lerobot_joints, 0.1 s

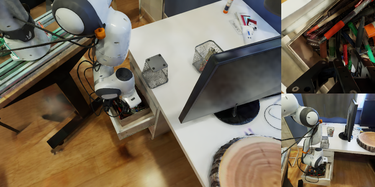R joints 28 84 -6 -109 -26 194 19, 355 172 -284, 0 0 -100, -57 82 0, 25. Camera 680 -92 681, -30 35 -89, 75 67 1
{"j1.pos": 27.8, "j2.pos": 84.1, "j3.pos": -6.4, "j4.pos": -108.5, "j5.pos": -26.0, "j6.pos": 193.7, "j7.pos": 19.0, "grip.pos": 28}

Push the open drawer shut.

{"j1.pos": 27.9, "j2.pos": 80.9, "j3.pos": -6.9, "j4.pos": -112.2, "j5.pos": -26.5, "j6.pos": 194.2, "j7.pos": 19.1, "grip.pos": 28}
